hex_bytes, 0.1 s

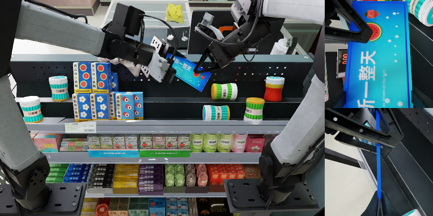R 104 366 528, -72 69 2, 43 43 79, 2. L 47 376 560, 86 46 24, -38 88 -29, 56. Camera 551, 1 70 71, 100 -1 0

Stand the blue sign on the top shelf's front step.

800800800800800800FFF8008008008008008007FA
